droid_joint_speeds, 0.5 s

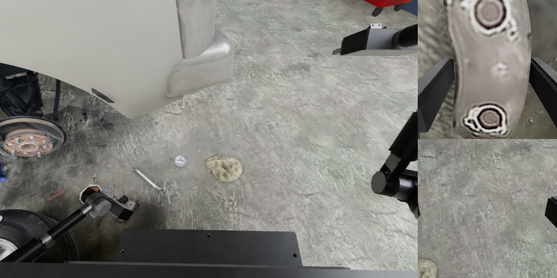R joints 146 -75 -84 -100 14 107 -4, 719 -420 666, 76 0 -65, 0 -100 1, 82. L joints -78 -70 122 -93 -10 64 -3, 413 398 34, 12 -7 -99, -49 -87 0, 47. Torso joints 68. Base. Camera 149 -2 1003, 58 1 -81, 2 -100 0

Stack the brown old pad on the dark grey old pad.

[0.00, 0.00, 0.00, 0.00, 0.00, 0.00, 0.00, 0.00, -0.01, -0.01, 0.00, 0.05, 0.00, -0.04, 0.01, 0.97, 0.000, 0.000, 0.000, 0.000]
